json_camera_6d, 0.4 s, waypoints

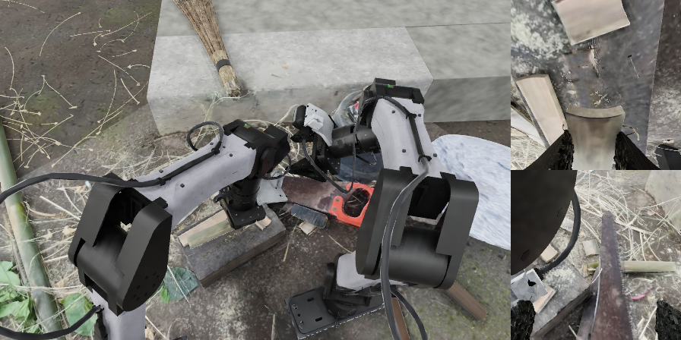R 81 -33 689, -79 18 59, 20 -83 52, 77. L -41 108 719, -15 59 79, 42 77 -49, 28. Camera 795, 0 -56 -83
{"right": {"position": [0.081, -0.033, 0.689], "rotation": [-0.584, -0.522, -0.621, 0.196, -0.834, 0.516], "gripper": 0.077}, "left": {"position": [-0.041, 0.108, 0.719], "rotation": [0.894, -0.261, 0.364, 0.421, 0.766, -0.487], "gripper": 0.028}}

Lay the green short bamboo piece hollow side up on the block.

{"right": {"position": [0.047, -0.017, 0.701], "rotation": [-0.471, -0.413, -0.779, 0.104, -0.903, 0.416], "gripper": 0.078}, "left": {"position": [-0.048, 0.078, 0.688], "rotation": [0.916, -0.401, -0.021, 0.349, 0.820, -0.455], "gripper": 0.022}}
